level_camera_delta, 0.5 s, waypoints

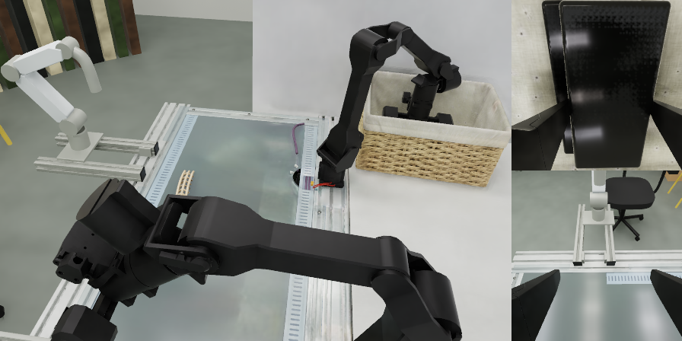R -228 499 331, -76 64 11, 15 0 99, 86. L 452 743 1017, -2 100 -2, 97 1 -23, 70. Camera 774, 0 65 76, 100 -1 0

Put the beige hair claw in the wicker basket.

R500500500500500500500 L500498500500500500516
